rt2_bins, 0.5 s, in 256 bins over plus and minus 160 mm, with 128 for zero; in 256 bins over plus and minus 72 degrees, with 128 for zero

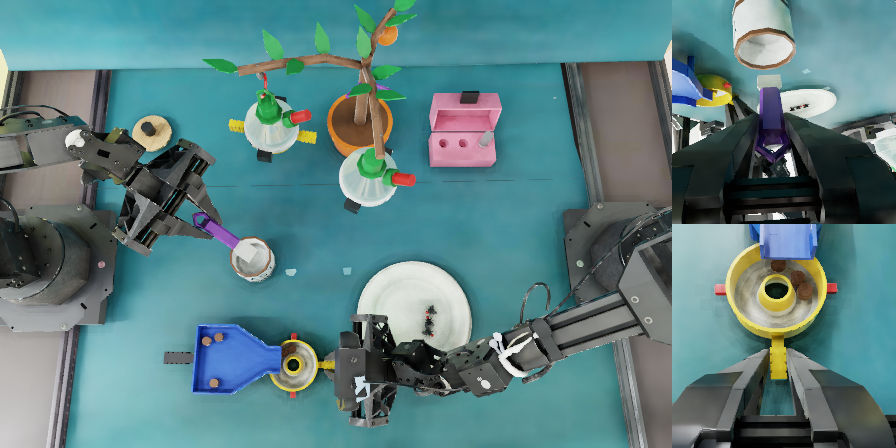R -155 18 24, 4 72 -69, 100 -3 3, 12. L 35 186 152, -26 -51 -82, 84 -54 7, 17. Camera -138 11 796, 26 0 -97, -1 -100 0

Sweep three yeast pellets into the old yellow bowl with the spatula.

0 128 128 128 128 128 128 255 128 128 128 128 128 129 255
